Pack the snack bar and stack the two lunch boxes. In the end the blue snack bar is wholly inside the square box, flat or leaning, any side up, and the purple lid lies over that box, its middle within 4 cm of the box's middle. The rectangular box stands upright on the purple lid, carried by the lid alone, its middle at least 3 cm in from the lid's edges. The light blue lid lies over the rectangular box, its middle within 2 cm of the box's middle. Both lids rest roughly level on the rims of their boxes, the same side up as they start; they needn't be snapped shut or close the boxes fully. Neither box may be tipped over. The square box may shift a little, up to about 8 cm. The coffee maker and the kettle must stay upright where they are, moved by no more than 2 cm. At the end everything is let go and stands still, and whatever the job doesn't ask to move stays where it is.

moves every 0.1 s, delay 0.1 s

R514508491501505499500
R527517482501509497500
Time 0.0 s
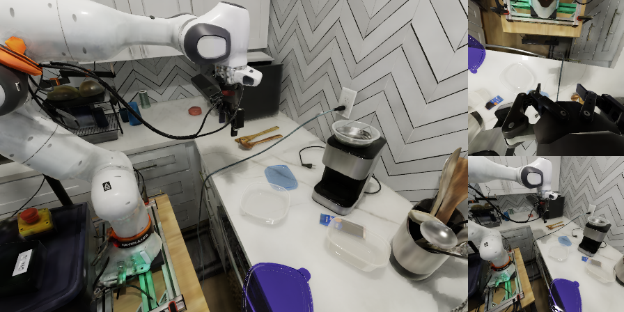C535 R495585408491599505454491588087e394521351

R547529469502516495491
R560538459502520494491
R568544454501523493488
R570545452500524493500
R571545453499524492492
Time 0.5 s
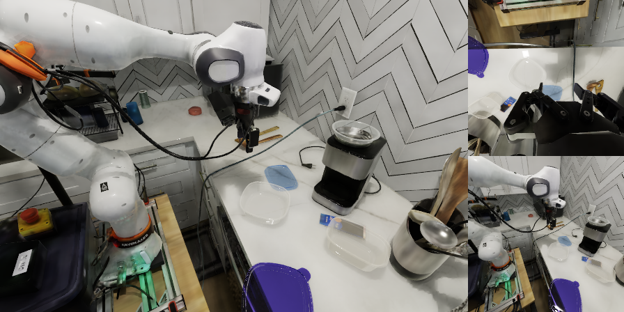C535 R514597395500599511474489596074e399520353

R571544453499524492500
R571544453499524492500
R571544452498525492500
R572544452497525492500
R572544451497525491500
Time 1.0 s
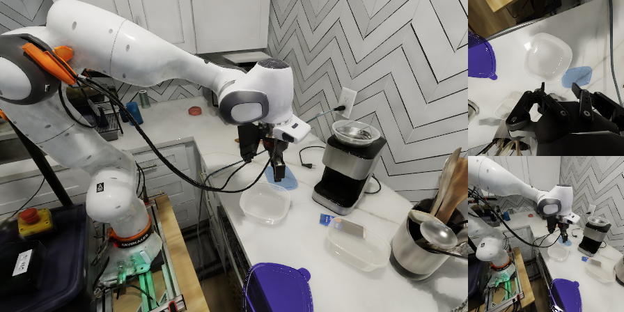C535 R539613378514599510503490599070e415518359

R574543451496526491500
R576542449495527491500
R576538460495527491500
R577533471494527491500
R558522484496519494500
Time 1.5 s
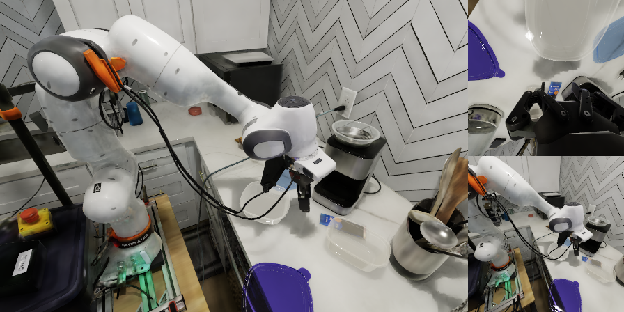C535 R562628362527596500535491593070e434520363

R539512492497511496500
R523503495498505498500
R514497496498503498500
R510494497
R507495497
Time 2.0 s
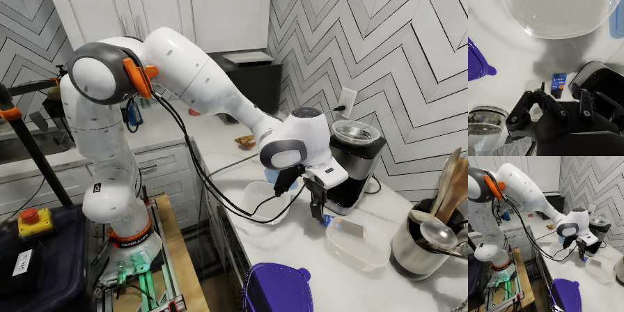C535 R570632361529596495543491590070e444523365

R506497497
R503500498
R502502498
R501502499
R501502499
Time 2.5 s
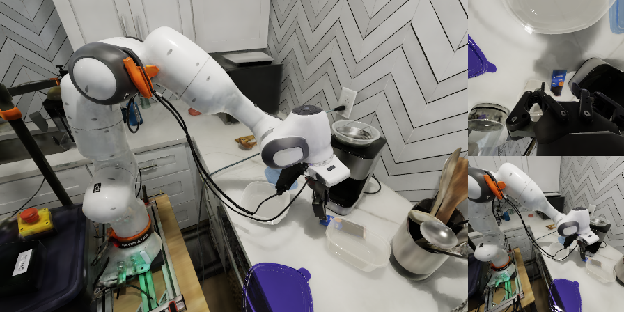C535 R572631360530595494544492590070e444523365

hold
hold
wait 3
R507507505499497497500
R515515509498495495500
R517526511497494495500
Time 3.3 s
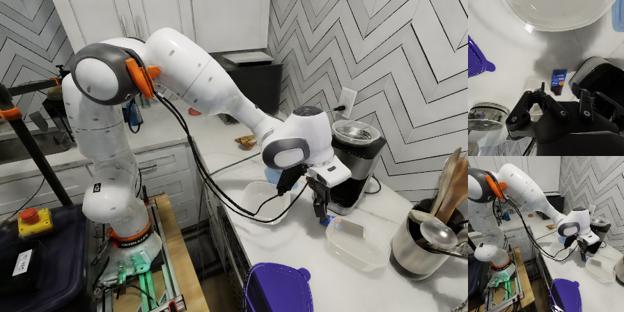C535 R574632360532594493542492590070e446524366

R515535512498494496500
R509536509498496497500
R504533506499497499500
R501525504
R499518504
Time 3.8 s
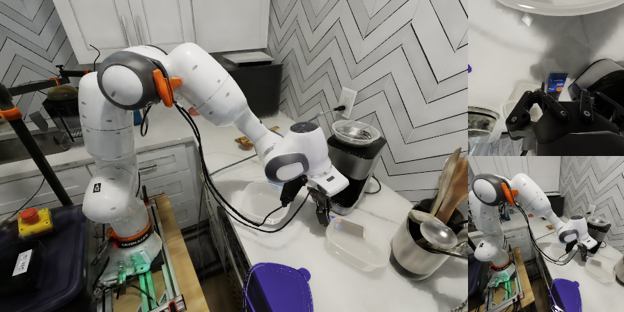C535 R578644362535593492539493592070e453527368

R498510504
R498504504
R497501504
R497499504
R497499504
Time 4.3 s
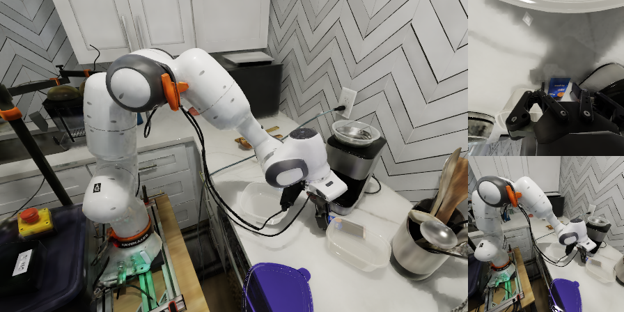C535 R578647363536593492538493592070e456529368

R497499504
R497500503
R497500503
R497500502
R497500501
R497499501
R497499500
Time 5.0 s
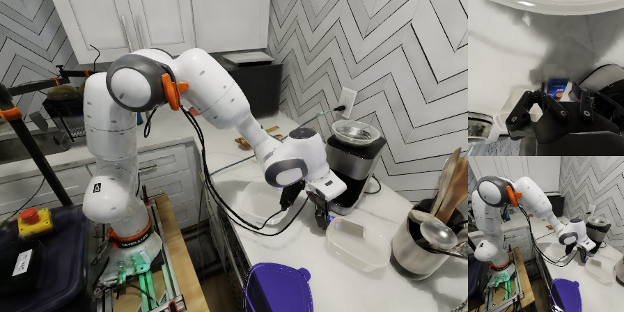C535 R578647363536593493538493592070e456529368

R497499500
R498499500
hold
hold
hold
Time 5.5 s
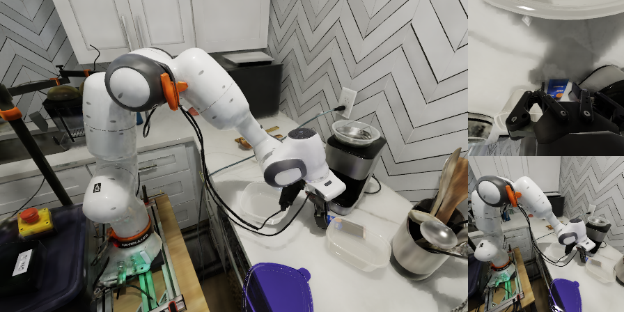C535 R577647363536593493538492592070e455528368

hold
hold
R500500499500500500460
R500500499500500500460
R500500499500500500460
R499502500500500500460
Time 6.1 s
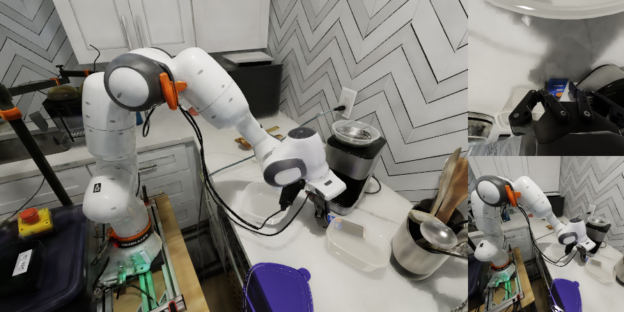C535 R578646363536593493537492592047e455528368

R499503500500500500460
R499503500500500500460
R498492501500499500460
R497481502500497500490
R490473506500493500490
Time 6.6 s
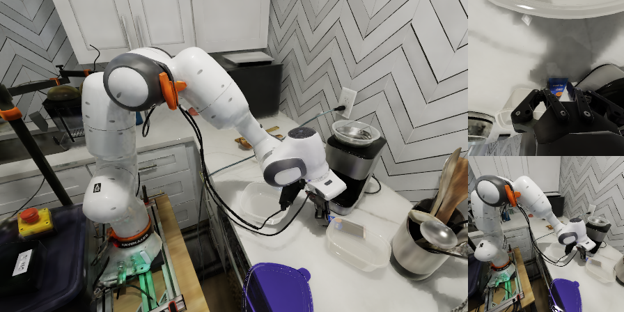C535 R578646363536593493537492593047e453527368

R483466510500489500490
R476464512500488501490
R473465513500488501490
R474466510500491501490
R476466507500493501490
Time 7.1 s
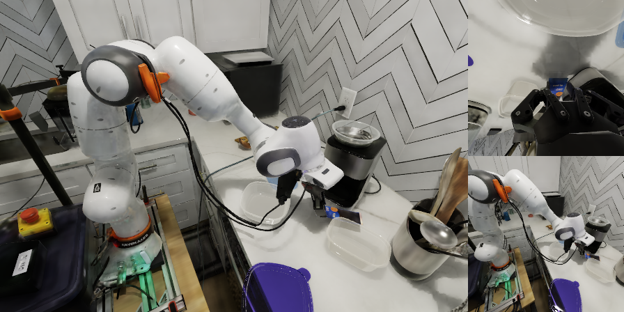C535 R572636367538593498524492597047e445524366

R478465504500497501490
R480464503
R478465503500502501490
R475466502500504501490
R469474504499506501490
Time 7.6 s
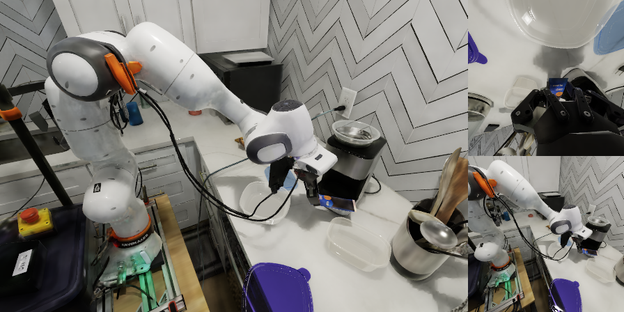C535 R565625370537593501522491597047e433520364

R465481505498507501490
R449489510498509501490
R436495513498510500490
R421496513498509500490
R410495511497508499490
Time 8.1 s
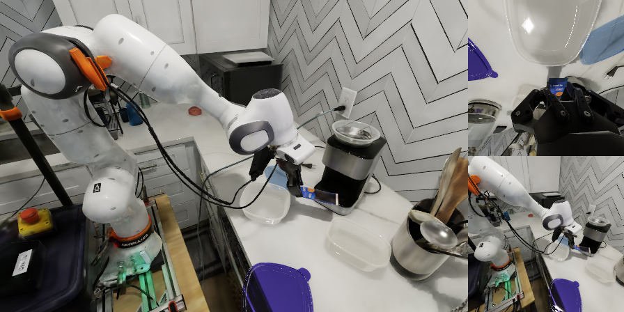C535 R549623376536593499529490595047e417518361

R409495509497505499490
R410495508497504498490
R431506503497503498490
R451517500497503497490
R474515496497503498490
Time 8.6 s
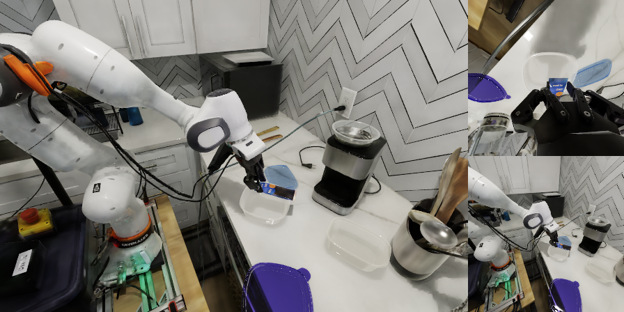C535 R520627383534594498531490595047e394520358

R491508495497502497490
R503500495497502497490
R508495495497502497490
R509494495497503497490
R509493495497503497490
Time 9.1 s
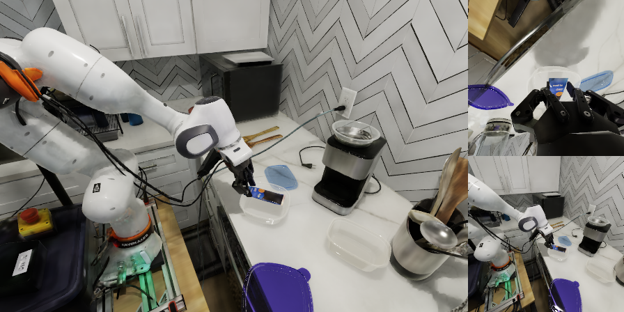C535 R515630383534594497531491595047e389522358

R508494495498502497490
R507495496
R505496498
R503498499
hold
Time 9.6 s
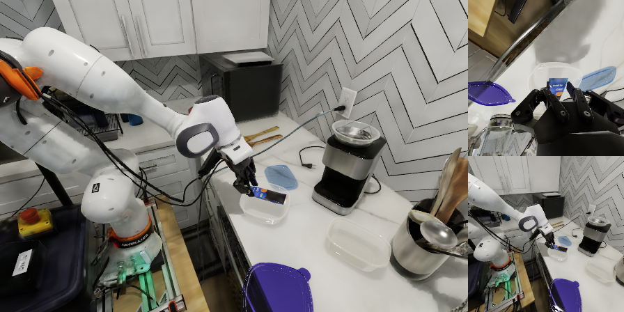C535 R517628381537593495533492594047e389522359

hold
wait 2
R499516501500500502490
R499531501
R499539501501500504490
R498543500502500505490
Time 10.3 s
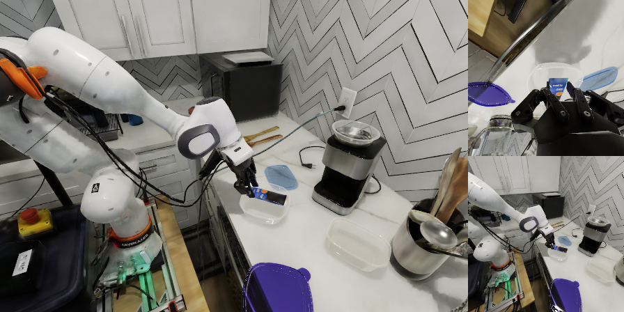C535 R517633381536593495533492594047e393521360

R499532500502500504490
R500519500
R500509500
R500502500
R500499500501500499517
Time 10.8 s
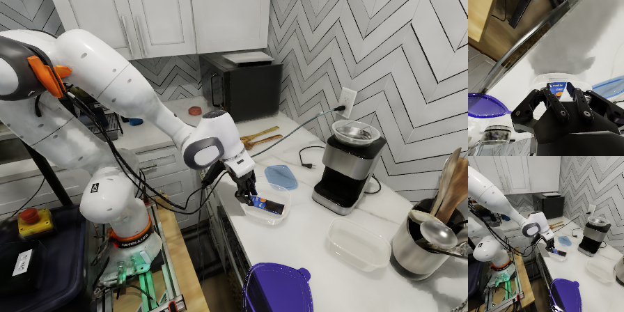C535 R517641382532595496533493594047e401519362

R500499500501500499517
R500500499501500500517
R499500499500500500512
R498485500
R498469502
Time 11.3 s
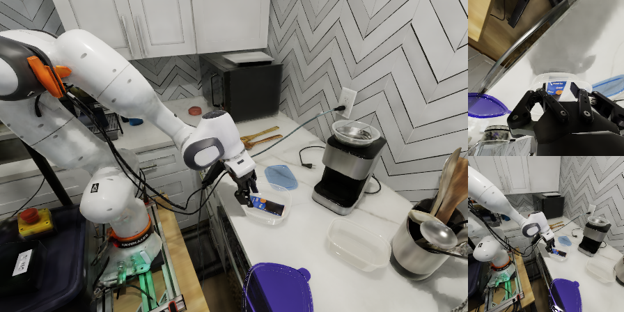C535 R518640381533594496533492594064e399519361

R498456501500500502500
R496448500500500504500
R497462485499498509500
R499479470499497514500
R505496448498495517493
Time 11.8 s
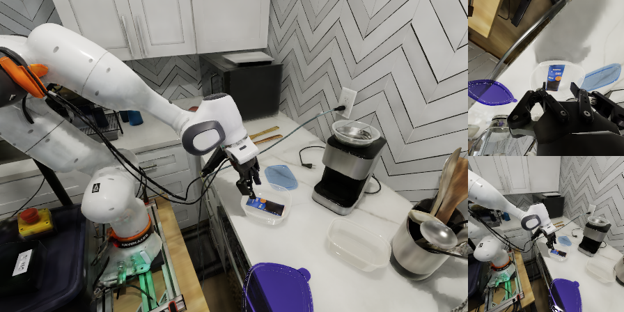C535 R519626376530595493535496594064e394520358

R511506433498494519493
R517511423498493520486
R521514419497492519493
R523518419496492518486
R525522420496491518493
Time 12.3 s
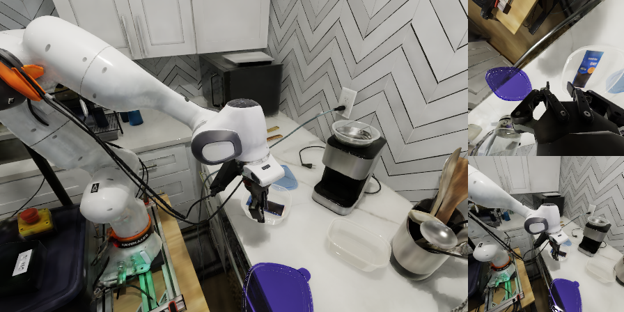C535 R523628347513599491530504595048e405519356

R523523428496491516485
R522522434496491515490
R516515459498493512493
R511509481500495509500
R506503498501497506500
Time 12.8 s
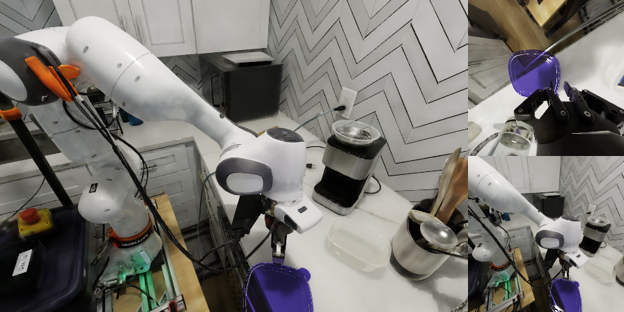C535 R530636323501599486522514597033e422518356

R503499506502498504500
R500497508503498503500
R499497509503498503500
R500498509503498502500
R500499507
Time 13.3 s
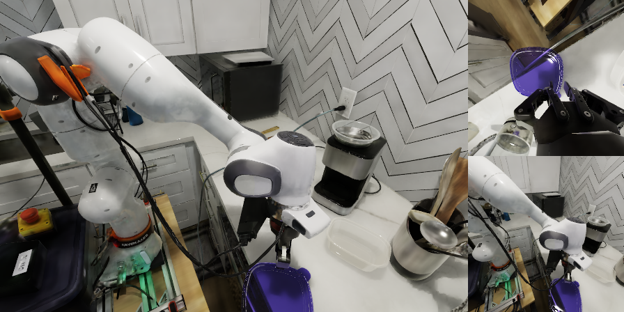C535 R530635323498599487520513597033e426519357

R500500504
hold
hold
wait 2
R501512502500501500500
R501523504500502500500
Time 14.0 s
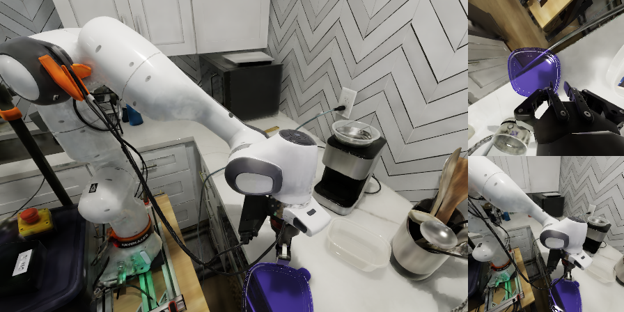C535 R530635325498599488519512597033e427519357

R501530504
R502533503
R502530501
R502524500499502497500
R502515500499502497500
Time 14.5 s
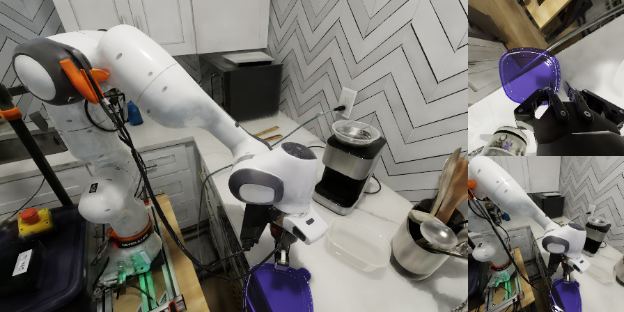C535 R530645325495599488519513597033e432520358

R502508500500502497500
R501504501500502497500
R501504501500502497500
R501504501500502497500
R501505501500502497500
R500505500500502497500
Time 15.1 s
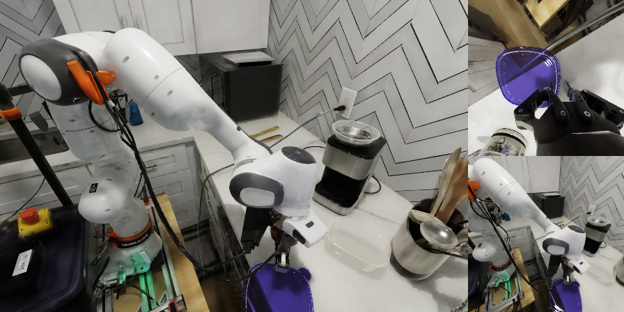C535 R531646325496599488519513597033e434520358

R499505500
R497504501
R496504501
R496504501
R496504501
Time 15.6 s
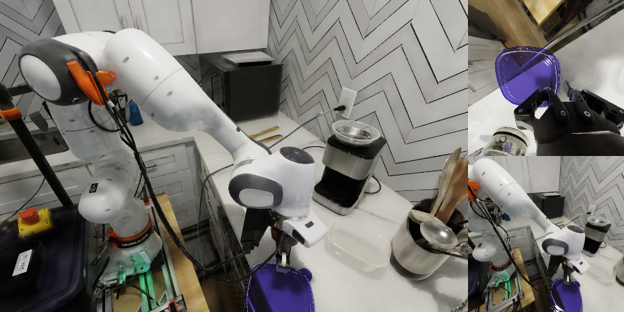C535 R531646325498599488521512597033e434520358

R496504501
R496504501
R496504501
R496503501
R496501501
R496502501500500500466
R496502501500500500466
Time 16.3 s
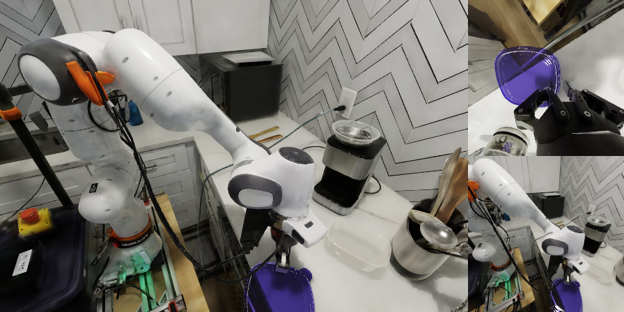C535 R531646325498599488521512597031e433520358

R496502501500500501468
R495503502500500501479
R496502501500500501488
R496502501500500501488
R496491502500500501488
